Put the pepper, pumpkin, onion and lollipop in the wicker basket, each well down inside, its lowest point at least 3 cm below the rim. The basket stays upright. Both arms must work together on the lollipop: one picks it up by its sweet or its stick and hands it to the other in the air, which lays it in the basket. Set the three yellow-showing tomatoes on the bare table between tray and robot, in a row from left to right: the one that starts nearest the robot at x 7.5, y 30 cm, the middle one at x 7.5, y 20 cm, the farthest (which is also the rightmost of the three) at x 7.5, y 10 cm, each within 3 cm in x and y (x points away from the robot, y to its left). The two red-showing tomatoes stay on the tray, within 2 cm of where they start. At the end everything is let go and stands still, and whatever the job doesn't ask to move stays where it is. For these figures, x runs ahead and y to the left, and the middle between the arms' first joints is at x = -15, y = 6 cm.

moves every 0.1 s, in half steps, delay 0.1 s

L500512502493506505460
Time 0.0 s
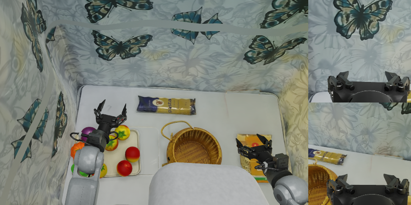C563 R599770348484560579598500520090e644683212 L467765386522526594597499477089e436761230

L498522502485512512460
L497530506478518519469
L499540506473522522488e408480570
L497542510471524524500e303412611
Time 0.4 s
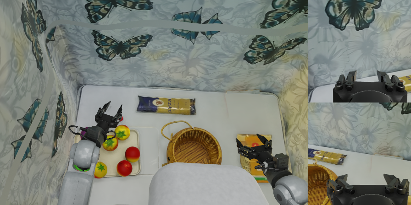C563 R599770348484560579598500520090e644683212 L467771386528541587594505467050e425757239

L497546508469526526500
L489558506464530535500e293302672
L483558506466530535500e373308670
L483554508468528532500
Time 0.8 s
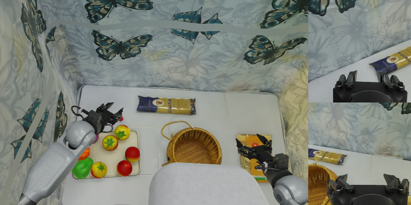C563 R599770348484560579598500520090e644683212 L468780387535564568585510448049e390731266

L483552508466526531500
L481548511466526531500e511346648
L473552512464528535500e540338654
L470556514463530537500e573346656
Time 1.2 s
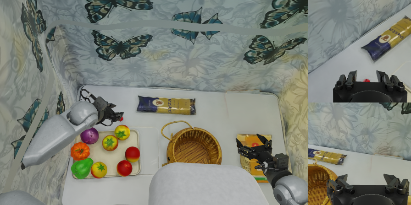C563 R599770348484560579598500520090e644683212 L469790386533583545571509431049e386702294

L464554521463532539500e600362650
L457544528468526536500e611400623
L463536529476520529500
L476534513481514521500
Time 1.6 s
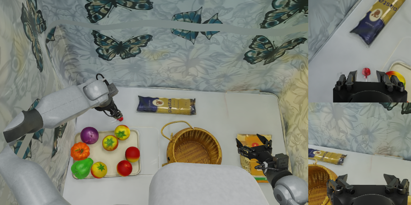C563 R599770348484560579598500520090e644683212 L467801387520597516553503415049e403681320

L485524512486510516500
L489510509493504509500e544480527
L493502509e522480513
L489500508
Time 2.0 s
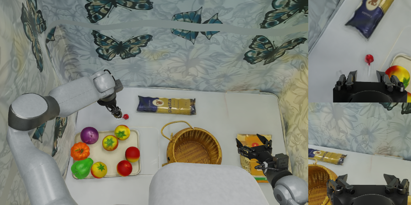C563 R599770348484560579598500520090e644683212 L465805388513599506547499412049e414678327

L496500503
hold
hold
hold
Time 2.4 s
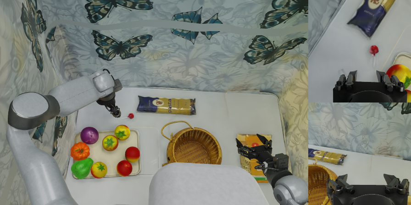C563 R599770348484560579598500520090e644683212 L464805389512599507548500412049e414678328

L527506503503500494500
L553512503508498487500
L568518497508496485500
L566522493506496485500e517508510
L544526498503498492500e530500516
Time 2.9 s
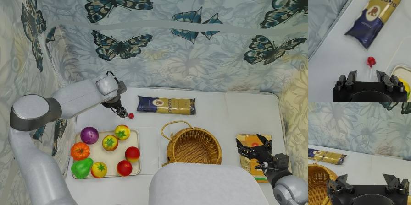C563 R599770348484560579598500520090e644683212 L475807390520597513550501413049e415681328

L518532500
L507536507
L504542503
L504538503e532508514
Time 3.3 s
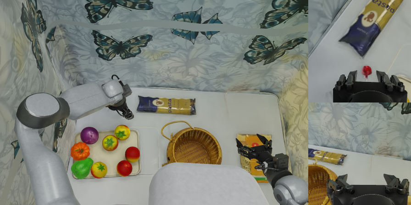C563 R599770348484560579598500520090e644683212 L480813391522597513550501413049e420683331

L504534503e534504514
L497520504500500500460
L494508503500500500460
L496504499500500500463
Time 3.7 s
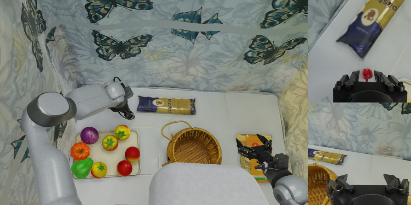C563 R599770348484560579598500520090e644683212 L481818391522597513550500413031e425684333

L498502498500500500477e508492503
L498502498500500500477e508492503
L497502496500500502477
hold
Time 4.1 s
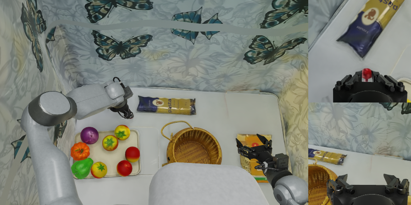C563 R599770348484560579598500520090e644683212 L481818391522596514550501413025e426683333

hold
hold
hold
hold
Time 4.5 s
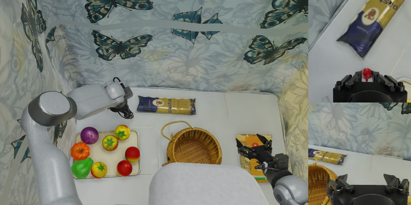C563 R599770348484560579598500520090e644683212 L481818391522596514550501414025e426683333

hold
R474498501497504508460 L502474498495496495490
R448498503496506517460 L505446495493492491490
R406494506494508529460 L516406500490486483490
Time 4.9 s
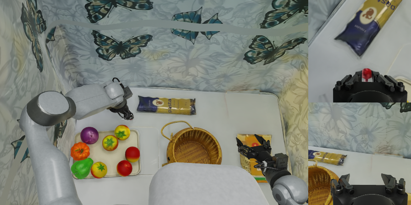C563 R597770348483560578598504517069e645684214 L480816389524597511552497415025e424681332

R384494509491512538474 L533382494483480476490
R364492510489510542486 L547392486480476470490e470448484
R360494508489510542495 L556412479477472467490e476462485
R358494507489510542500 L554434469475472467490
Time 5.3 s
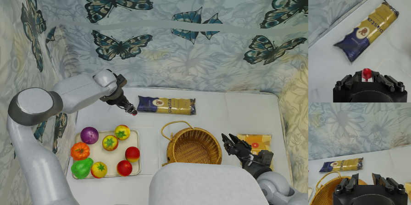C563 R576769350476559577594533505035e649683230 L488796386540592503562475426025e417673329

R355498503487510542500 L552444467475472467490
R355500501487508542500 L560446468475472467490
R350502497485506542500 L562450464475472467490e485492490
R349500500487508542500 L560450464475472465490e487488492
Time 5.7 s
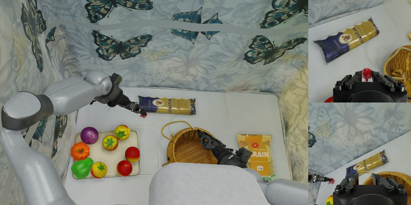C563 R550767352467555577578561490034e648679263 L499785378561579497567447448025e411672325

R351498499490508544500 L554450465476474469490
R360502496489506540500e457610570 L550454469478476471490
R377502498489508536500e467660510 L552454469480478470490
R411506498490510530500 L541464476483482478490
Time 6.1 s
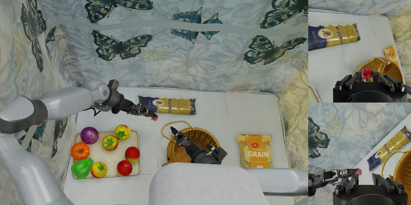C563 R523765354457549576557580480034e640691285 L510775371578563498560425472025e407672323

R432508493491508523500 L530472482488488485490e498490498
R463506495494504513500 L517482494497494492490e506486503
R485504496497502504500 L506494499
L503494506
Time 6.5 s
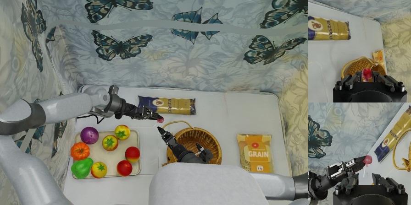C563 R512766353454547576545585474034e635710283 L515772367583556499555418482025e405672322

L503494506
L503494506
L503494506
L503494506
L503496504
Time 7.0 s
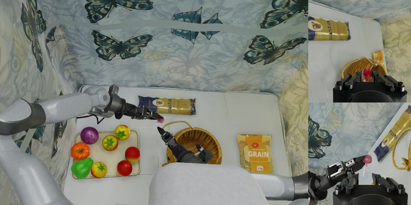C563 R512766353455547576545585474034e635711283 L515771368583556499555418482025e406672322

L503498504
hold
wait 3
R495504509497504506500
R490506515494506513500
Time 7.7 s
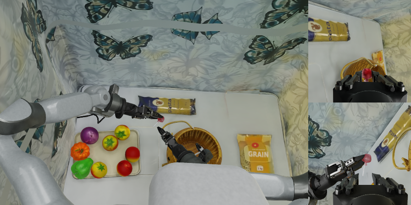C563 R512766354455547576544586473034e635711283 L515771368583556500555418481025e406672322

R484510520492508515500
R483510520490510515500e484548484
R481512525492508513500e480554483
R479516525493506511500
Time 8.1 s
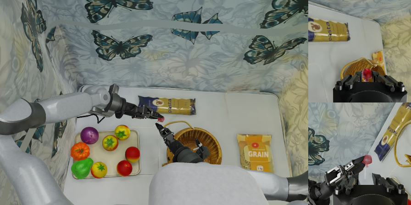C563 R509767358455547576534588466034e632717282 L515771368583556500555418481025e406672322

R483518522497504506500
R483512520
R489508509498498500466e488528485
R494500503500498500466e493530477
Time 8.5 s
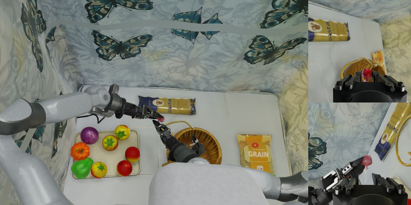C563 R507770363455547576530588463028e629723282 L515771368583556500555418481025e406672322

R500502500498502502478
hold
R498498498
R497498496e498512488
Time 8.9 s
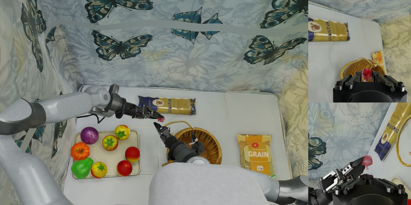C563 R507771363455547576530588463003e628727279 L515771368583556500555418481025e406672322

Re498512488
hold
hold
hold
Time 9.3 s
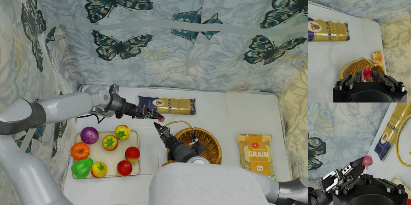C563 R507771363455547576529588463003e628728278 L515771368583556500555418481025e406672322

L498500500500500500537
L498500500500500500537
R511500492498496498498 L474484501500500500531
R529502488495494495498e523494461 L452470500500500500513e479466481
R559504474489486489498e549462445 L419476500505508509532e479452477
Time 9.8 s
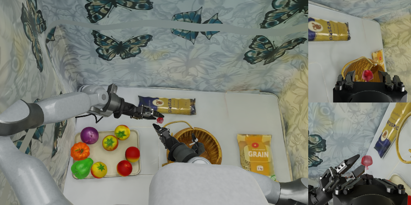C563 R506770361453548574531587463003e630726276 L512769368583556500555418481058e404670321

R578506462482480488498 L400492493509518521530
R596502463480476483498 L395514498512524531521
R601500467477472479498 L401530499517528534506
R599496473477470479498 L409536496517530536500
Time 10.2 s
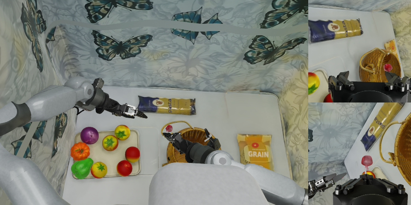C563 R517772350444563555546578457003e640714267 L492770367572569493564431467088e402662317

R600496477477470477498 L409536496515530536500e536446511
R598496477475470477498 L411536498515530536500e544442516
R592492478477470479498 L405538496517530538500
R573526484480472483498 L406538492517530538500
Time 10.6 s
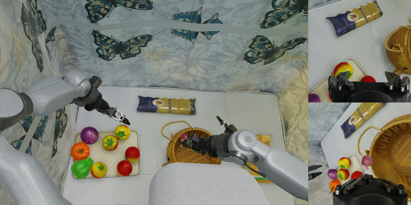C563 R534772340444579525567561458003e645702264 L473779366548587489569455444088e408653319

R555560487480474484498 L410538490515530538500
R513602492487486490498 L412538489515530536500e548460514
R478620505 L408540490515532536500e553462517
R465622496 L397542487513528535500
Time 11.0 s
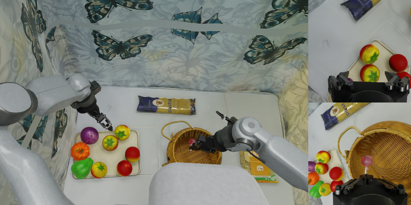C563 R542786338450586509579550464003e643705268 L453787366521598494563482425088e413647320

R467612496 L399546485510522529500
R475588497 L422538486507516519500
R481568496 L446530485502510512500e520500512
R488552500 L473516491501504506500e524496511
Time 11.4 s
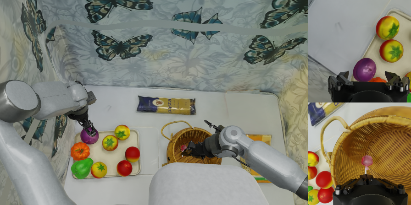C563 R536805338449586508579550464003e638714272 L435795365502600500553499415088e417646322

R490544501 L489506493
R496526501 L499500494
R500510500 L501500496
R502504502
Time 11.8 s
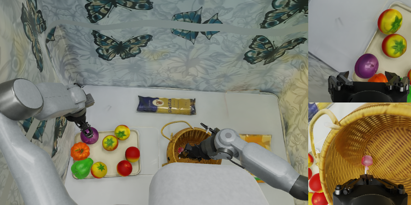C563 R534812338449586507579550463003e636718274 L433797364500600501552500415088e419645323

R503504504
R504502501
R504502501
R504502501
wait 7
R500500500500500500520 L500520498
R500500500500500500520 L498540500
R506478499500500500516 L500556498
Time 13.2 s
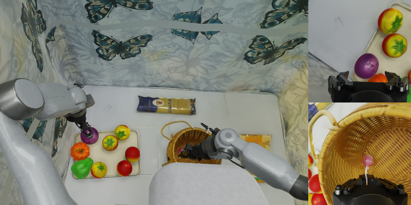C563 R534812338449586508578550463012e636718274 L433799364500600500552500415088e420647324

R510458499 L500558502
R520420501 L502556502
R529396502 L502552502
R537376505 L503542504
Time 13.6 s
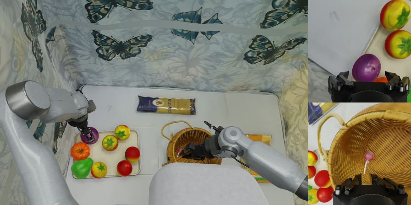C563 R537802336449586507578549462022e639713272 L432810364500600500552500415088e421655327

R539366505 L503534504
R562378524511490494500 L503520504500500500460
R582396544519482487500 L504508501500500500460
R601436565526476481500 L504502503500500500460
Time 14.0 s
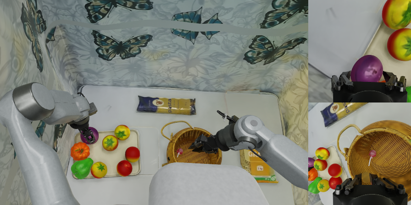C563 R546779338451587507582549468022e645701268 L432815364500600500552500415074e421660329

R605466579531470478500 L502502502500500500460
R609482579531474474500e513342521 L502502502502500498460
R573484549518482484500 L502502502500500498460
R591478561523474479500e483292539 Le508498503
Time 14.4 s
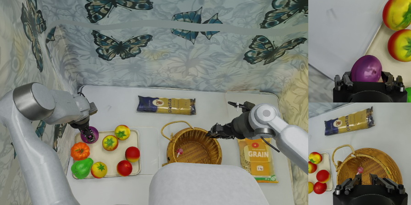C563 R562774349460590513590542491022e647687269 L432815364500600500552500415068e422660329

R621476579531466472500e467280539 Le511498505
R653470591536460467500e463300527
R663468588534466465500e467338508
R651466573528472468500e473382497
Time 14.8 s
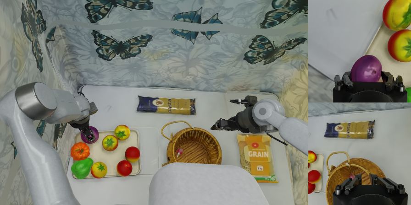C563 R572773358465591520593534512022e644666274 L432815364500600499552500415068e423660330

R588472543516488482500e485440494
R522486513505498495500
hold
hold
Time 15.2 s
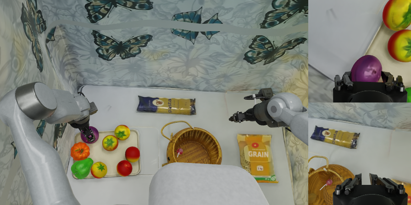C563 R587770365473593526595522523022e642654274 L432815364500600499552500415068e423659329

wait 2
L504474497502502500490
L506446497502504498490
L514410498501508496490
L518392496499510496490
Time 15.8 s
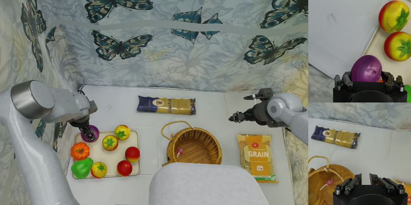C563 R587770365472593526595522523022e642653274 L434808364501600500550500414068e422653327

L549388490501516492490
L571394485501520490490e494420456
L600420475500524488490e502444467
L620440474502526486490
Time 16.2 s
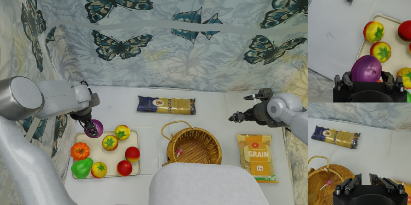C563 R587770365473593526595522523022e642653274 L444787362506600500540497408068e422638320

L629458467500530486490
L631466471500530486490
L631470471500530486490
L631470469500530484490e519500508
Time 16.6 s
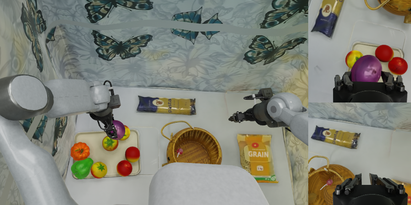C563 R587770365473593526595522523022e642653274 L470779356516599498520495402068e427632319

L631468471500528484490e515506510
L631472469500528486490
L631478469500528488490
L633480466500528486490e530526526
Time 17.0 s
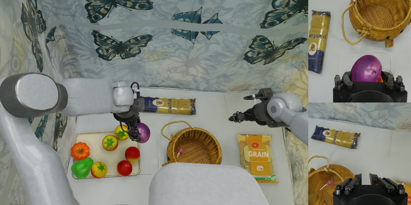C563 R587770365473593526595522523022e642653274 L496773350525597494499494400068e433633322

L631486469500524486490e524540531
L634488472498522488490
L634494472501522490490
L634498474500522488490e549554534
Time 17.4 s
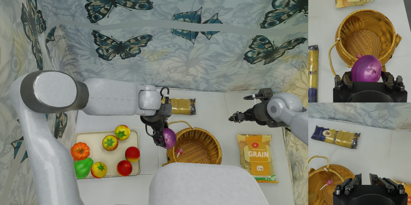C563 R587770365473593526595522523022e642653274 L523770344531594489481495402068e442639327

L624518474501518490490e541576539
L618532475499514490490
L594556476499510494490
L571574485499506496490e544592527
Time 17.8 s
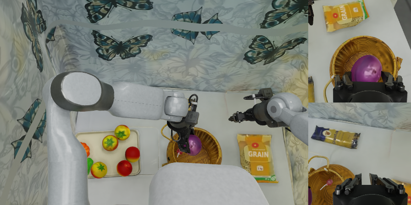C563 R587770365473593526595522523022e642653274 L547775338535592485469497405068e454651334

L548588484e525608525
L544592482
L542594482
L537596487e525610503
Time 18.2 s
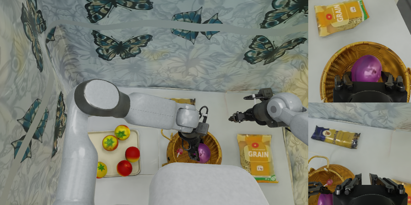C563 R587770365473593526595522523022e642653274 L558793334536592484467497406068e462670338

L529586490e506614499
L529568488
L526550495
L519540493
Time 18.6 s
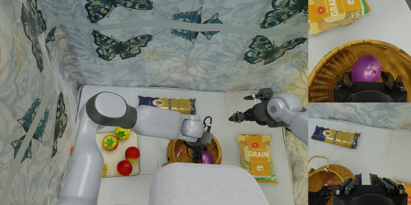C563 R587770365473593526595522523022e642653274 L563809332536592484467497406068e465690338

L512520496
L504506499
hold
hold
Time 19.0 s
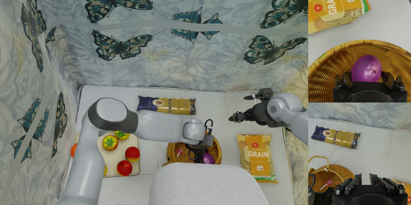C563 R587770365473593526595522523022e642653274 L565813331536592484467497406068e465697336

hold
hold
L500500500502500500522
L500498500502500500522
L490476501500500500520
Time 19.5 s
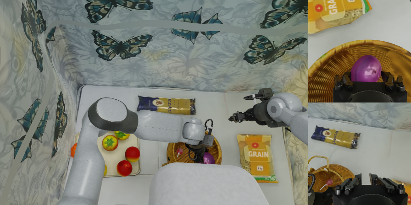C563 R587770365473593526595522523022e642653274 L565813331536592485467497406076e464696337

L481452509500500500507
L472420518
L464402517
L458386518
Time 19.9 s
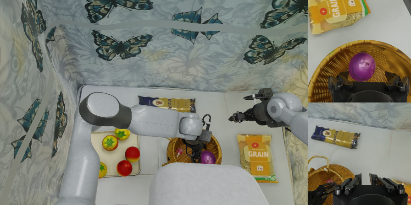C563 R587770365473593526595522523022e642653274 L561802333536592484467497405088e458689338

L456380516
L442390516500492502500
L423404516499484504500
L398444509497472506500
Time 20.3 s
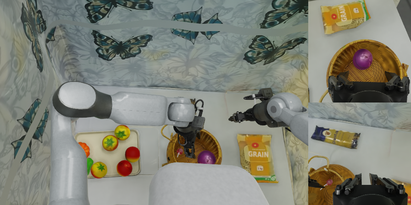C563 R587770365473593526595522523022e642653274 L549780337536592485472496404088e445673337

L382474507497462508500e413422469
L367498499495458511500e422418462
L367500503496456513500
L369506501494454513500
